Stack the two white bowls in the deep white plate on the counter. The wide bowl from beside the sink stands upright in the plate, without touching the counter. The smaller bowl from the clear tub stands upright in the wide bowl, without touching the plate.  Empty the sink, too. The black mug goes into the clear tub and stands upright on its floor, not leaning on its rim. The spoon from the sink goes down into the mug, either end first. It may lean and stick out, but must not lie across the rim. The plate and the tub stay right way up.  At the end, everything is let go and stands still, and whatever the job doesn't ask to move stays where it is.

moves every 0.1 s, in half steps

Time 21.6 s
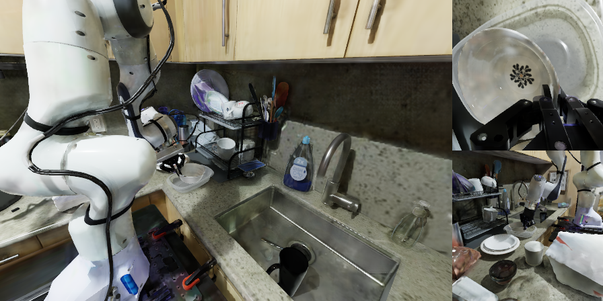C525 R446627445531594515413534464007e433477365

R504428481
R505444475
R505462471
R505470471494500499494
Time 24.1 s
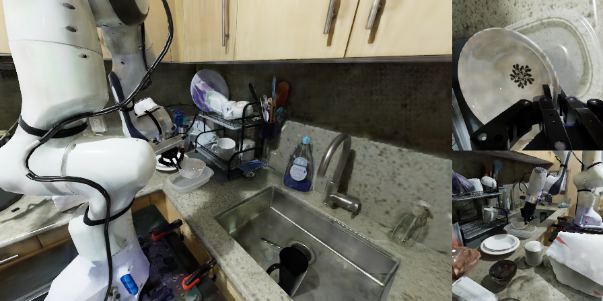C525 R446619443532594513414534463007e435473357

hold
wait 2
R493488507500502500494
R486476516502504500494
R469466533502506498494
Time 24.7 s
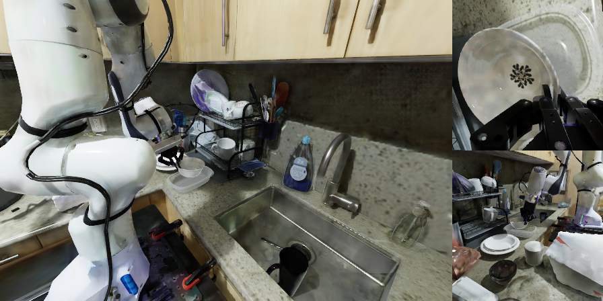C525 R445618445531594513413534465007e434473357

R458460545500506496494
R450462556499506494494
R446466560499506494494
R446476564497506494494
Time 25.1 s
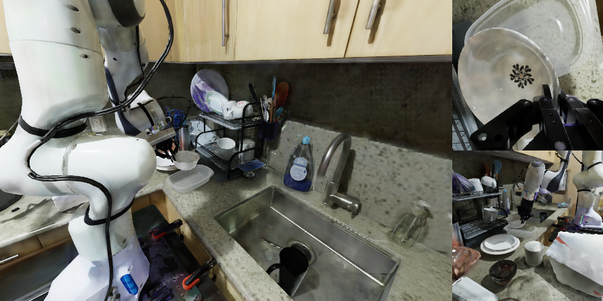C525 R437612453532594514412535468007e432474358

R447484566497508494494
R447492570497508494494
R445496570497508494494
R445498572497508494494
